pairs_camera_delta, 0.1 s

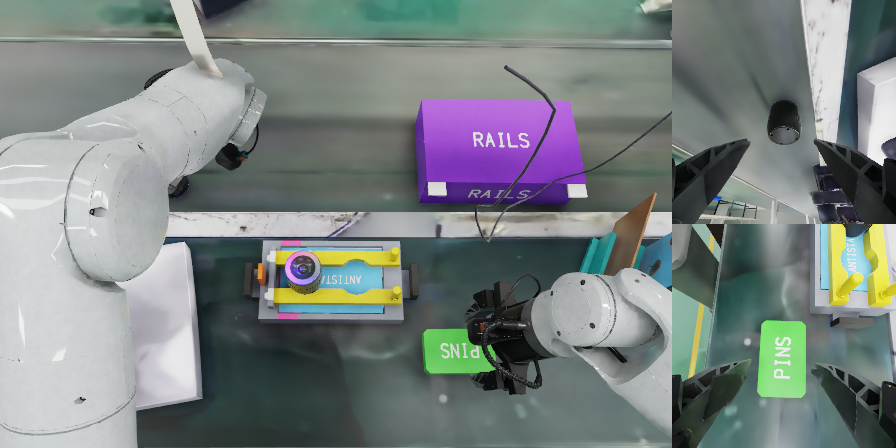R 210 185 769, -35 36 87, -1 -92 38, 78. L -272 -106 866, -49 20 85, -28 89 -37, 78. Camera 859, 1 -38 -92

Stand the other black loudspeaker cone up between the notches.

R: position x=+0 y=+0 z=+0 grip=+1 | L: position x=-10 y=+6 z=+16 rotation rx=+0.1 ry=+0.1 rz=-0.1 grip=+1
